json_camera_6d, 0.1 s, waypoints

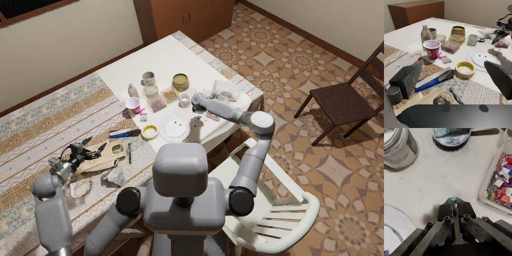R 48 -107 1395, 0 13 99, 100 -3 0, 10. L -471 61 1036, 40 -60 69, 91 32 -26, 88. Camera 1168, -1 -53 -85
{"right": {"position": [0.048, -0.107, 1.395], "rotation": [-0.033, -0.991, 0.132, 0.999, -0.033, 0.000], "gripper": 0.010}, "left": {"position": [-0.471, 0.061, 1.036], "rotation": [0.067, -0.737, -0.673, 0.913, 0.317, -0.256], "gripper": 0.088}}

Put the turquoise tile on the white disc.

{"right": {"position": [-0.025, -0.054, 1.353], "rotation": [-0.040, -0.991, 0.127, 0.999, -0.040, 0.005], "gripper": 0.004}, "left": {"position": [-0.471, 0.061, 1.036], "rotation": [0.067, -0.737, -0.673, 0.913, 0.317, -0.256], "gripper": 0.088}}
